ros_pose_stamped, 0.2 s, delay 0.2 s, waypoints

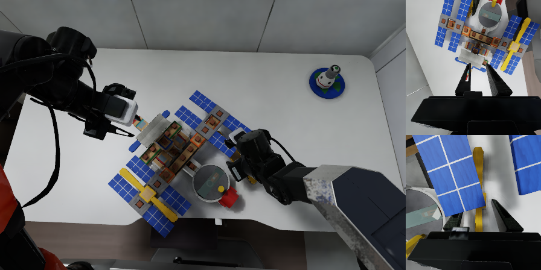R 340 -66 19, 38 31 -87, 63 -78 0, 53. L 346 191 214, -4 -52 -85, -97 24 -10, 32. Camera 178 23 690, 32 2 -95, 8 -100 0
right_pose: {position: {x: 0.3398, y: -0.0664, z: 0.0190}, orientation: {x: -0.912, y: -0.324, z: -0.236, w: 0.085}}
right_gripper: {position: 0.0532}
left_pose: {position: {x: 0.3462, y: 0.1915, z: 0.2136}, orientation: {x: 0.584, y: -0.765, z: 0.204, w: 0.181}}
left_gripper: {position: 0.0319}

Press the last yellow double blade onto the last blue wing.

right_pose: {position: {x: 0.3418, y: -0.0652, z: 0.0153}, orientation: {x: -0.911, y: -0.323, z: -0.241, w: 0.087}}
right_gripper: {position: 0.0106}
left_pose: {position: {x: 0.3466, y: 0.1911, z: 0.2139}, orientation: {x: 0.582, y: -0.765, z: 0.208, w: 0.180}}
left_gripper: {position: 0.0327}
